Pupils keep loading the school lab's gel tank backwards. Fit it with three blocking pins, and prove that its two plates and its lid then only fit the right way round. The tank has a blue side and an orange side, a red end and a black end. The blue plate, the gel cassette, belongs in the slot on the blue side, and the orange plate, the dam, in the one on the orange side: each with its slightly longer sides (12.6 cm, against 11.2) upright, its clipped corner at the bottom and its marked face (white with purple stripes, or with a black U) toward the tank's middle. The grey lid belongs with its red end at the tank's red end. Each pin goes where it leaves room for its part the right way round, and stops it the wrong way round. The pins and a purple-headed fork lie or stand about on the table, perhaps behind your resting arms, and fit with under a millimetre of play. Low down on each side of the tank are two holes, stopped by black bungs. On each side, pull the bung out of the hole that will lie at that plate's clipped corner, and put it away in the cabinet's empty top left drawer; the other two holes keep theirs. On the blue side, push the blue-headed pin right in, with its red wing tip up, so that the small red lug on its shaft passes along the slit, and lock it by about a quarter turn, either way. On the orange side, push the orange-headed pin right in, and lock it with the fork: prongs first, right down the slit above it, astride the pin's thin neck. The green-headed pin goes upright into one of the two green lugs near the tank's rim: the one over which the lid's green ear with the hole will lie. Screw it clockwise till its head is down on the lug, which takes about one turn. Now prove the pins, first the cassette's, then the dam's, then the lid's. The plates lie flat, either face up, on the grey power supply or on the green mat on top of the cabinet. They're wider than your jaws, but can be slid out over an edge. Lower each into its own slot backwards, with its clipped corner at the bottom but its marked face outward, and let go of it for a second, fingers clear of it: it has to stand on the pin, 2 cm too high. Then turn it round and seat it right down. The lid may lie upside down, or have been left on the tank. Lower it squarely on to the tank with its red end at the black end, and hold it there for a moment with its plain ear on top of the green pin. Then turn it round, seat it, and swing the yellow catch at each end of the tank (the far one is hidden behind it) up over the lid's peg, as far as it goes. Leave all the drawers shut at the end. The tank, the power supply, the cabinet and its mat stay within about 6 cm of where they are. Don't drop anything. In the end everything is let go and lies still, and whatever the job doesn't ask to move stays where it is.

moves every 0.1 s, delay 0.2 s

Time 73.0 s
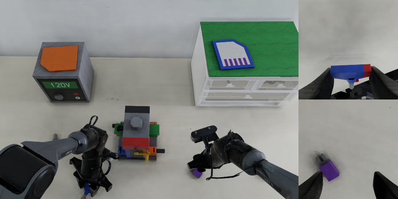C560 R549703306498599511596498529060 L448712281483586452587490451043

L506497510498475499490
L506497511498475500490
L505497511498475500490
L505497512498475500490
